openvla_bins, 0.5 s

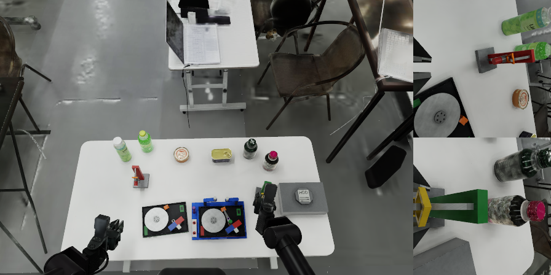R 256 266 1401, 17 -25 95, 97 21 -12, 36. L -356 354 1279, 19 -29 94, 97 22 -13, 12. Camera 1437, 0 -49 -87

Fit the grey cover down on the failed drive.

125 133 109 128 128 128 89 128 128 128 128 128 128 31
